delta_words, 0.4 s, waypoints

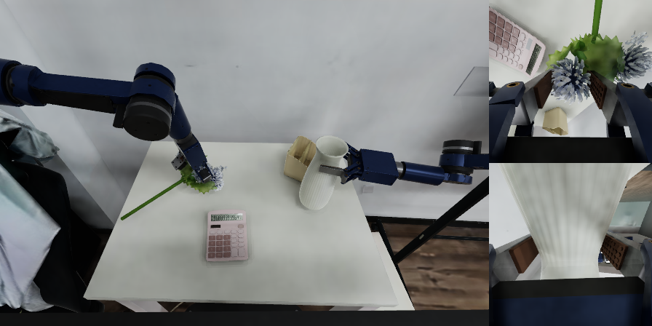R 208 449 443, -97 0 22, -22 0 -97, 69. L -121 499 434, 7 96 25, -58 -17 79, 45. Base. Camera 678, 0 73 69, 100 0 0

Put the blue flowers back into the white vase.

R tipaway 0 close 11 L tipaway 0 close 9 B500510523
